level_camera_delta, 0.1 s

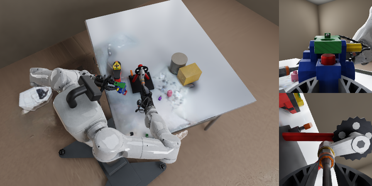R 35 1092 674, -24 0 97, 33 -94 8, 22. L -158 1064 672, 92 -12 -38, -38 4 -93, 25. Camera 1199, 0 86 51, 100 0 0

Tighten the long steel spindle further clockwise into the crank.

R501500499500500500501 L500500500500500500475
